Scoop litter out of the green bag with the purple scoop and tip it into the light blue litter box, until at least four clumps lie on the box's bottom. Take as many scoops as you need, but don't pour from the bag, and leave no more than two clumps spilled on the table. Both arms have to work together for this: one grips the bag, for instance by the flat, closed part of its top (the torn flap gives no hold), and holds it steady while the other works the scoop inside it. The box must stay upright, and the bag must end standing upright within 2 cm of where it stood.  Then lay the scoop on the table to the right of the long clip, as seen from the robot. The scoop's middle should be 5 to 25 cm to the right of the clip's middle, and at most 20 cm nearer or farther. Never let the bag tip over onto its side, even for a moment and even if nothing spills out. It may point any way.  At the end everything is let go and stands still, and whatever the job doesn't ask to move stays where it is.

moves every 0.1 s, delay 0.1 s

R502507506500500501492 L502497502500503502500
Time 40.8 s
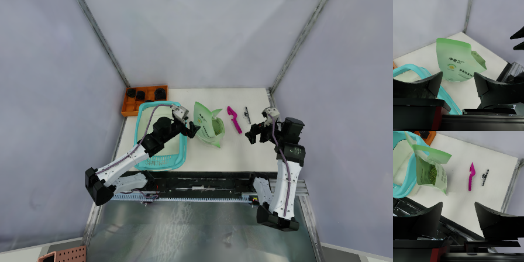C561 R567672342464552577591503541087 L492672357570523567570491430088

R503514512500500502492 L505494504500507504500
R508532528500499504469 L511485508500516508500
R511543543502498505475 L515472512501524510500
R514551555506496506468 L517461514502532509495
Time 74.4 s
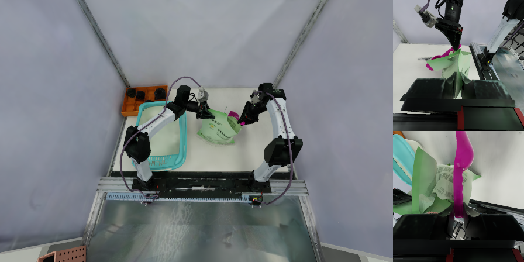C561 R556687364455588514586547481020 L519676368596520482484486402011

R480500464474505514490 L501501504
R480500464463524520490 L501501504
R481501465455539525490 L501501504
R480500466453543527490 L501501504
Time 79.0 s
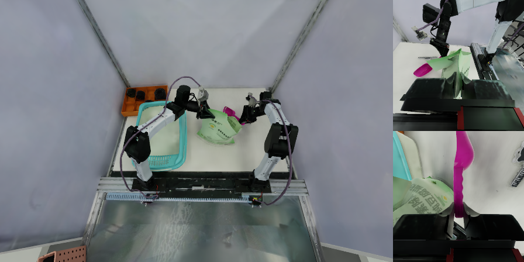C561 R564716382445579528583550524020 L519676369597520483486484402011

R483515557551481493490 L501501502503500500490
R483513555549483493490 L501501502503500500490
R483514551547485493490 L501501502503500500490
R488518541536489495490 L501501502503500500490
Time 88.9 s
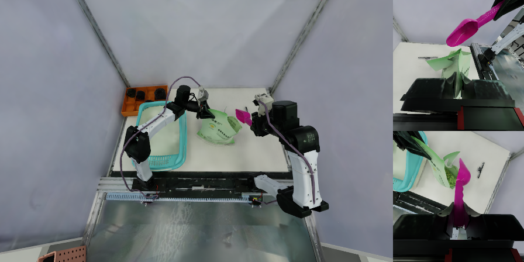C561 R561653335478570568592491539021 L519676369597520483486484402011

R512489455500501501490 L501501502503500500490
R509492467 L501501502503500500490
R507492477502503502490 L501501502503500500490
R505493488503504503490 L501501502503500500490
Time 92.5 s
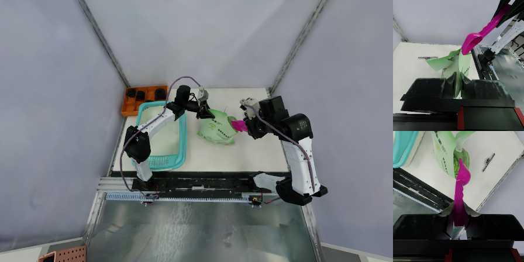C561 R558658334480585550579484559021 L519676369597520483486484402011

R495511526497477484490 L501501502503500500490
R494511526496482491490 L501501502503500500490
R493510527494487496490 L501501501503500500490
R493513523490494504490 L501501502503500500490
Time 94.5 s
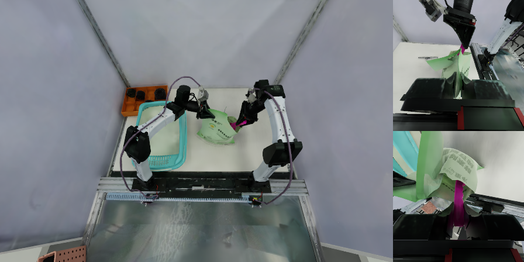C561 R552679356458590508589543482021 L519676369597520483486484402011

R494501494478529506490 L501501501503500500490
R495500494484520505490 L501501502503500500490
R497500494488512504490 L501501501503500500490
R498500493491507504490 L501501502503500500490
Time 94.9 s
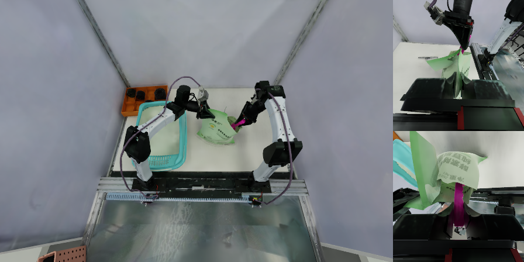C561 R550679357457590506579541455021 L519676369597520483486484402011

R499500493493504503490 L501501502503500500490
R499500493493502503490 L501501501503500500490
R499500492494502503490 L501501501503500500490
R499500492494501503490 L501501502503500500490
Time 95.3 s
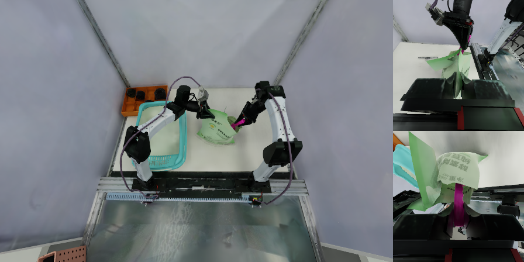C561 R550679357456590506577541451021 L519676369597520483486484402011

R499500492495501502490 L501501502503500500490
R499499493496500501490 L501501502503500500490
R499500495 L501501501503500500490
R500500497 L501501502503500500490
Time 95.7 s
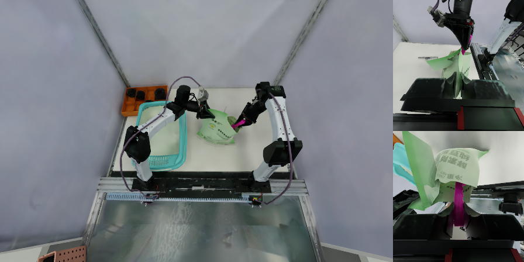C561 R550679356454589503575541448021 L519676369597520483486484402011

L501501502503500500490
L501501501503500500490
L501501501503500500490
L501501502503500500490
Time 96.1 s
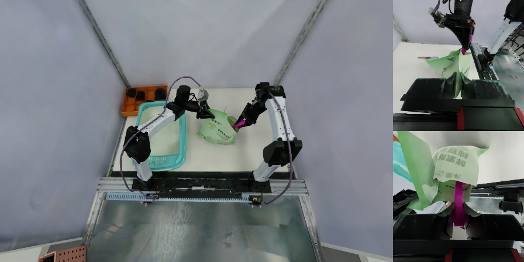C561 R550679355454589501575540447021 L519676369597520483486484402011

R500502501500499500490 L501501501503500500490
R500505501499498500490 L501501501503500500490
R500507501498497500490 L501501501503500500490
R500508501498497501490 L501501502503500500490
R498511499499497501490 L501501502503500500490
R497514497500497501490 L501501501503500500490
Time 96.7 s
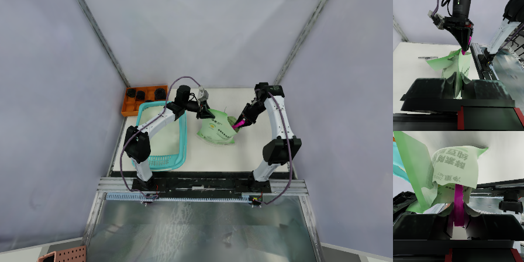C561 R550680356454589499575539447021 L519676369597520483486484402011

R496516497502496501490 L501501502503500500490
R496515500505495502490 L501501501503500500490
R497510502507493503490 L501501502503500500490
R498511505509492503490 L501501501503500500490
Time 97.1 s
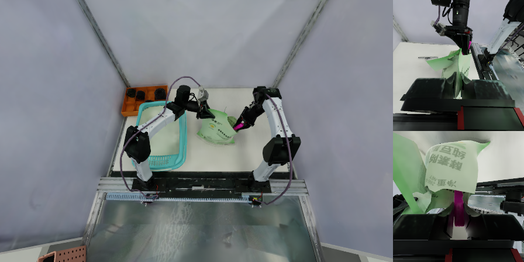C561 R548685354450587494574539445021 L519676369597520483486484402011

R500510508507498502490 L501501501503500500490
R501509508503504502490 L501501502503500500490
R503508508499514502490 L501501502503500500490
R505506509495522502490 L501501501503500500490
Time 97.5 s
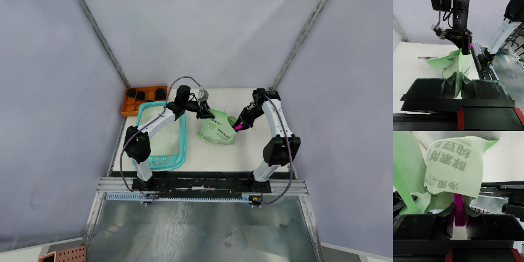C561 R547686354444583494572545446021 L519676369597520483486484402011

R505506508493525501490 L501501501503500500490
R505505509493524500490 L501501501503500500490
R504505509497516499490 L501501501503500500490
R504506508500510498490 L501501501503500500490
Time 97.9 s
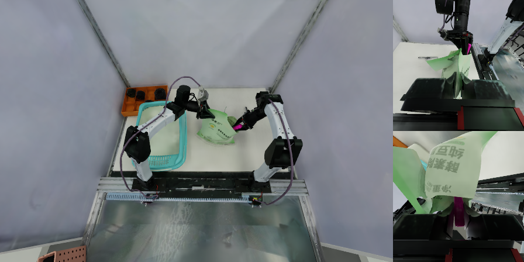C561 R546686355438579499556542428021 L519676369597520483486484402011

R503506507508494494490 L501501501503500500490
R503506506514482492490 L501501502503500500490
R502506505524464488490 L501501501503500500490
R501505505531449485490 L501501501503500500490
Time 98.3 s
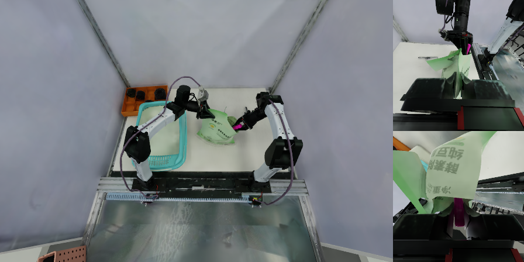C561 R546686355438579499557544430021 L519676369597520483486484402011

R501506503533445485490 L501501501503500499490
R502506501532446486490 L501501501503500500490
R502507503524460491490 L501501501503500499490
R502507506517473494490 L501501501503500499490
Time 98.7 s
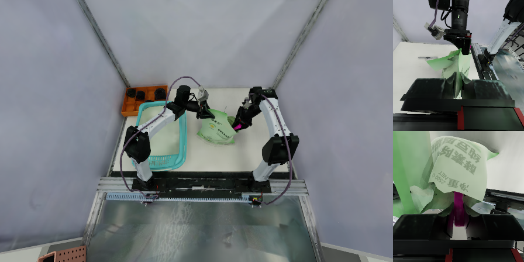C561 R546687354449586494584548474021 L519676369597520483486484402011

R502507509506494499490 L501501501503500499490
R501507511498510502490 L501501501504500499490
R501507512487529506490 L501501501504500499490
R501507513479545509490 L501501501504500499490
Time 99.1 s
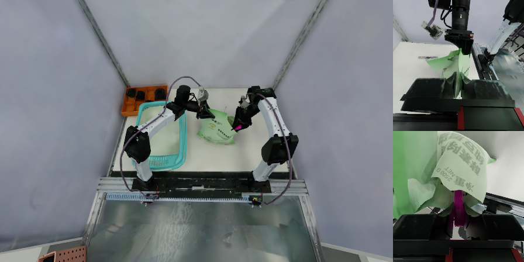C561 R546687353449586493585549482021 L519676369597520483486484402011

R501507514477549510490 L501501501504500499490
R500505514479547508490 L501501501504500499490
R500505515488532503490 L501501501504500499490
R499506514495519500490 L501501501504500499490
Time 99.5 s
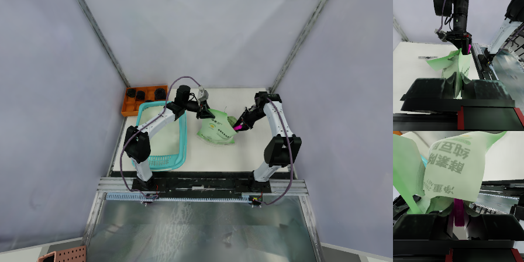C561 R546687354436577496561547436021 L519676369597520483486484402011

R498507514507499496490 L501501501504500499490
R498508513515484494490 L501501501504500499490
R497508512526465490490 L501501501504500499490
R495507511535450487490 L501501501504500499490
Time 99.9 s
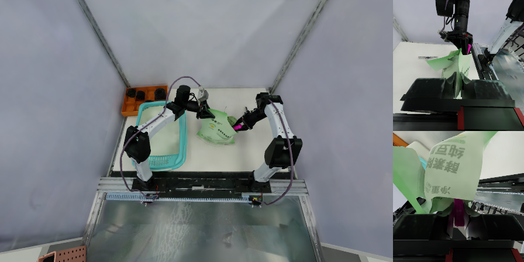C561 R546687355436577497558545433021 L519676369597520483486484402011

R495508509537446487490 L501501501504500499490
R496509506535447488490 L501501501504500499490
R498509508526462492490 L501501501504500499490
R499509509518475495490 L501501501504500499490
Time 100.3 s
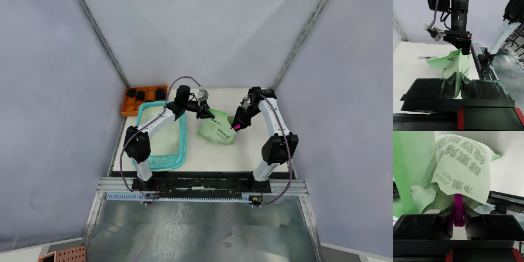C561 R544687354447584493583551478021 L519676369597520483486484402011

R500508511504497500490 L501501501504500499490
R500508512494514503490 L501501501504500499490
R500508512493515502490 L501501501504500499490
R499508511495512502490 L501501501504500499490
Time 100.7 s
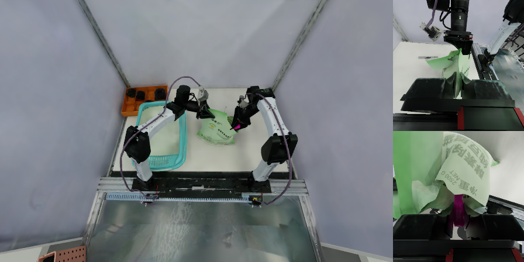C561 R545687354447585493584552485021 L519676369597520483486484402011

R498508510499506500490 L501501501504500499490
R499507510502503499490 L501501501504500499490
R499508509 L501501501504500499490
R499508509503501499490 L501501501504500499490
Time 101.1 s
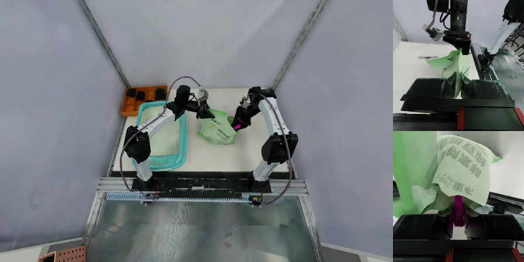C561 R545687355445583493582552476021 L519676369597520483486484402011

R500507509503500499490 L501501501504500499490
R500507509503500498490 L501501501504500499490
R500507509504500498490 L501501501504500499490
R500507509504500498490 L501501500504500499490
R500507509504500498490 L501501501504500499490
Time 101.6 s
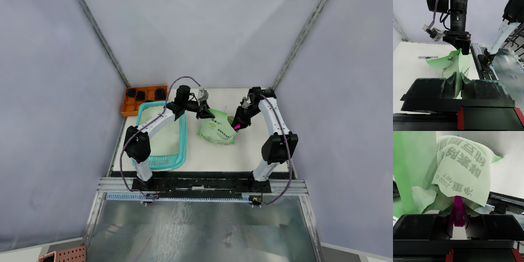C561 R545687355444583493581552475021 L519676369597520483486484402011

R500507509504499498490 L501501501504500499490
R500507509504499498490 L501501501504500499490
R500507509504499498490 L501501501504500499490
R500506509496512501490 L501501501504500499490
R501504510489525504490 L501501501504500499490
R501504511485532506490 L501501501504500499490
R501504511484533505490 L501500500504500499490
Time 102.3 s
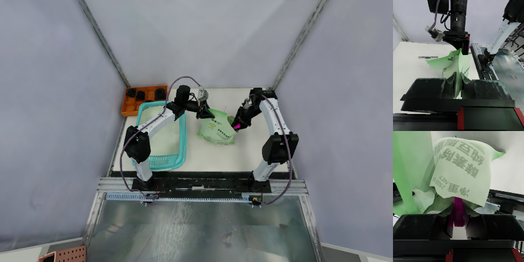C561 R545687355441580494575553461021 L519676369597520483487484402011

R499503511486528504490 L501501500504500499490
R501501508488525502490 L502501500504500499490
R502501505493517500490 L502500500504500499490
R503501504498510498490 L502501500504500499490
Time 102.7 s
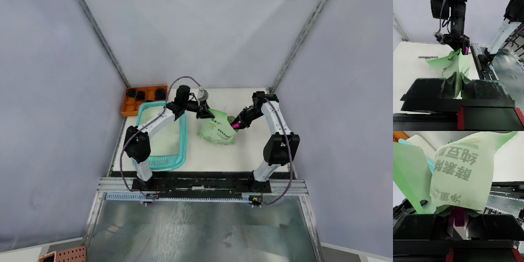C561 R543688358433574498557549434020 L519676369597520483487484402011

R502501504507495495490 L502500500504500499490
R502502504515483492490 L501500500504500499490
R501502504526466489490 L501500500504500499490
R500501503535451486490 L502501500504500499490
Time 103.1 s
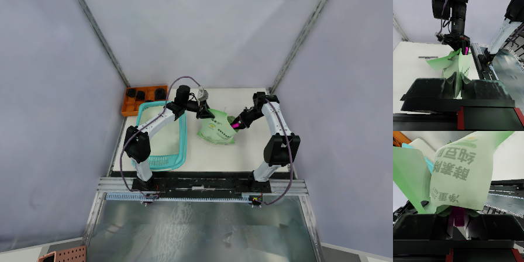C561 R543688358434575498558550435020 L519676369597520484487484402011

R500502501537447486490 L502500500504500499490
R501502501536448488490 L502500500504500499490
R502503502527463491490 L501500500504500499490
R502503503518476494490 L502501500504501499490
